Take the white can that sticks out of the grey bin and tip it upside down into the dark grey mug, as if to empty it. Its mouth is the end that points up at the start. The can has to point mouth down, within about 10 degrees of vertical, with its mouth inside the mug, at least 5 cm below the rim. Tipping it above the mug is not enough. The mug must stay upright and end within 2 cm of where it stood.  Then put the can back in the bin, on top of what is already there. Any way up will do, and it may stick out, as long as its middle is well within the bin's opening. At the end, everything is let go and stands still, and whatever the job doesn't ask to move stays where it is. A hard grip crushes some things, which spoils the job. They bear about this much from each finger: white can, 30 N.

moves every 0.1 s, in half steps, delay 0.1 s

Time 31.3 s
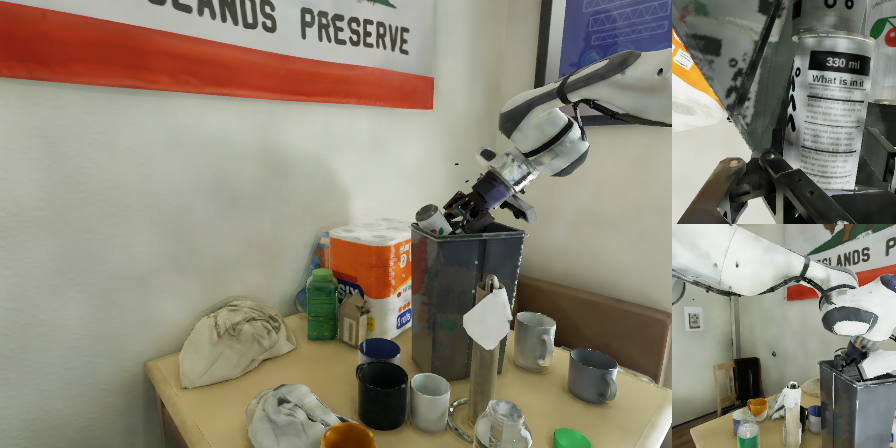C513 R559560465430571506513521403066e630493346

hold
hold
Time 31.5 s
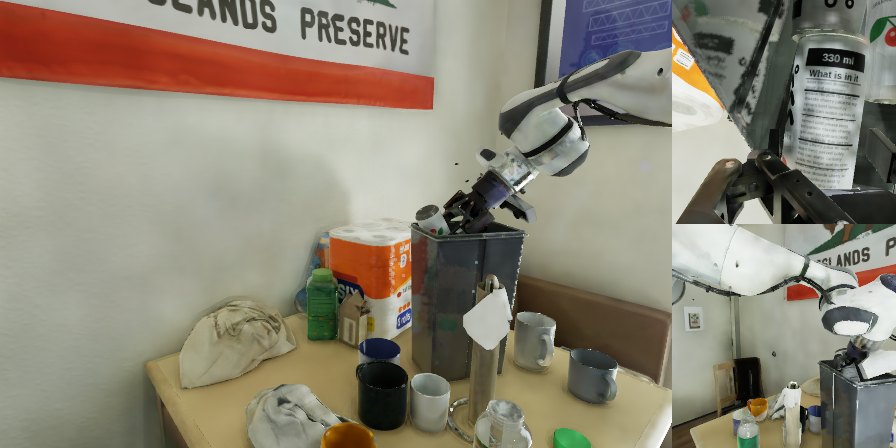C513 R559560465430571506513521403068e630493346

hold
hold
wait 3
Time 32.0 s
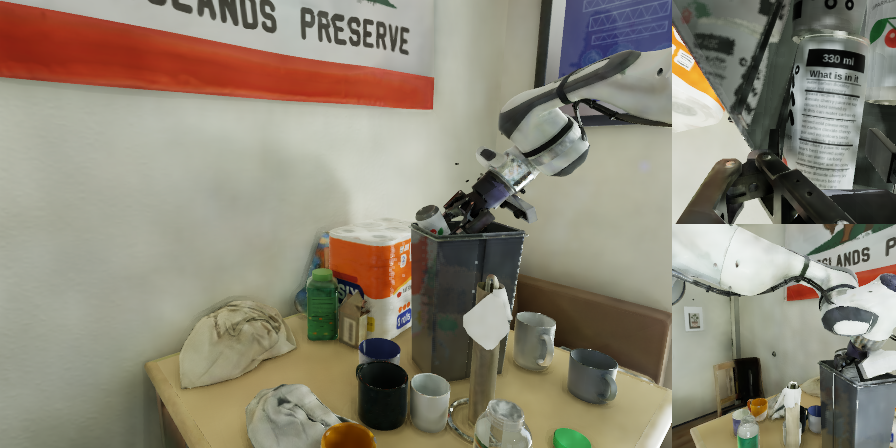C513 R559560465430572506513521403068e630493346

R504486499
R507472495
R512450490
R517436487
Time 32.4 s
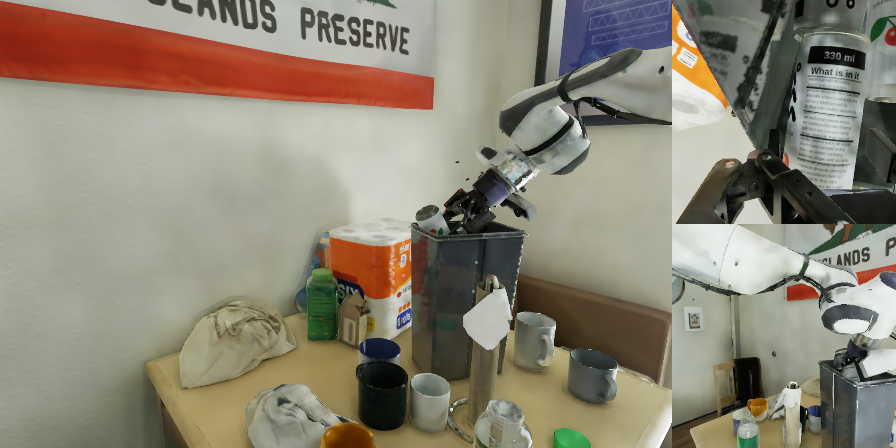C513 R560558466430572506513522403068e630492345

R519416477
R518404471
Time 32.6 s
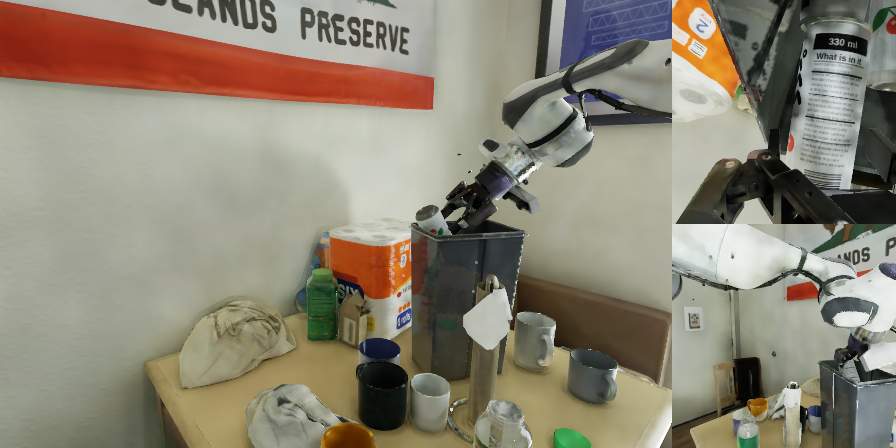C513 R560553466431572508513523404068e631491344

R516390464494498501500
R512382462494498501500
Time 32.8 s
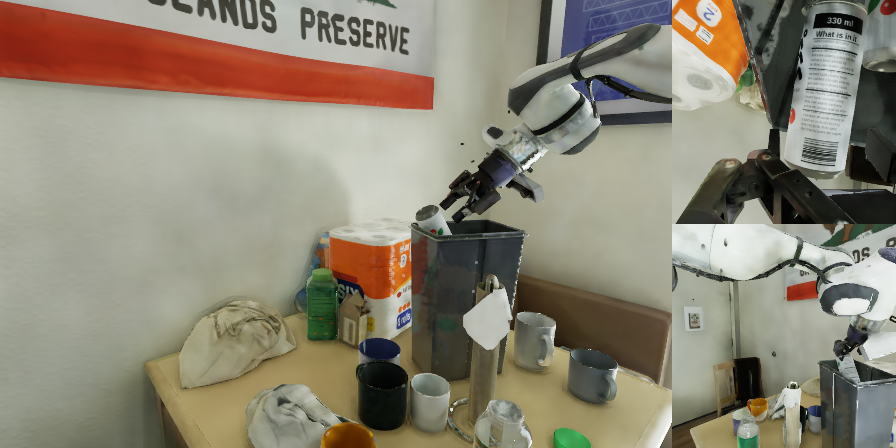C513 R561546464431572508513524404068e632488342

R511416470492498500500
R509454477492498498500
